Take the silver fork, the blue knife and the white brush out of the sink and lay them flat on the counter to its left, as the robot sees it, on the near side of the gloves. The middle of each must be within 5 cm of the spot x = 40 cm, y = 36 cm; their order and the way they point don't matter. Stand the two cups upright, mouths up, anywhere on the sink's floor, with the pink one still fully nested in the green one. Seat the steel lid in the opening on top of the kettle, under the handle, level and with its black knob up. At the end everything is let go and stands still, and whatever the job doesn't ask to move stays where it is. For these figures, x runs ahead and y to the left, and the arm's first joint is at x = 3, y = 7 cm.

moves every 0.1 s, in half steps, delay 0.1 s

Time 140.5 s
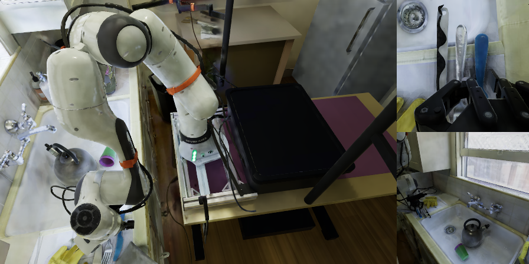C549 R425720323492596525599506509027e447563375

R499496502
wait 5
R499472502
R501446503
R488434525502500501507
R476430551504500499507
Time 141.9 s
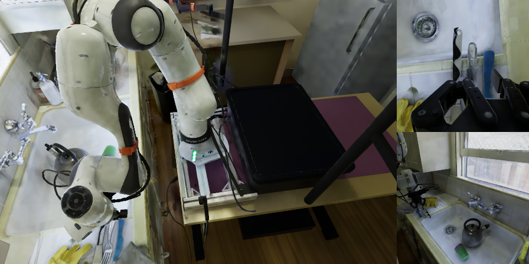C549 R419709330489596525599509509041e454555382

R471492573508498496500
R467498571508498494510
R464502573508498494510
R456506580508498494508
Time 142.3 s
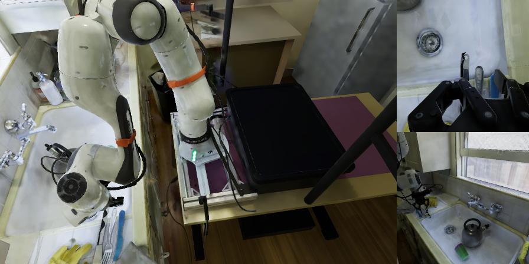C549 R414708341490595528599508507051e455553386

R462506566506498495500
R461512570506498494510
R459518569506498494510
R454524578509498492507
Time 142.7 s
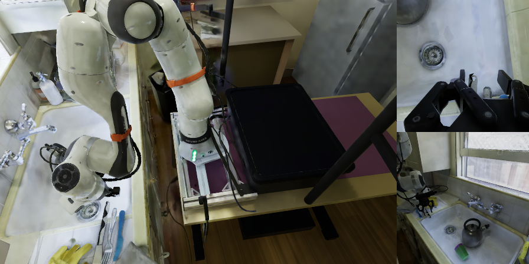C549 R408709352492595531600506506061e454553388

R464524562507498492500
R464534562507498490510
R463542564510500488510
R455548570511500487507
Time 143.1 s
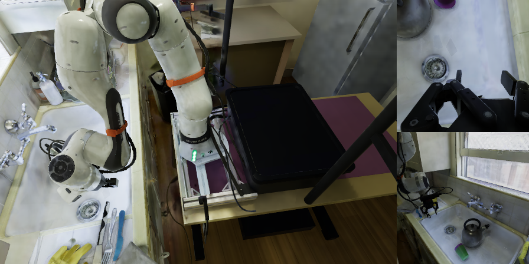C549 R403711362494594535600505504071e452554391

R460544554508500488500
R456546560512500489514
R455550563513500492514
R451554575517500493513
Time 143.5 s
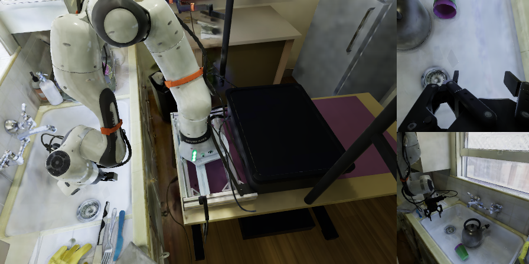C549 R399715372497593538600502502080e447557392

R459548558513500493500
R459550563514500496500
R459550569517502499500
R458554581520502502500
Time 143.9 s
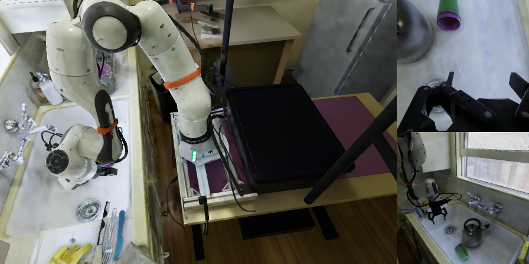C549 R394719381498591542600501502089e442560393

R465548564518504504500
R467550565519504506500
R466552569520502510500
R462554580522502515500
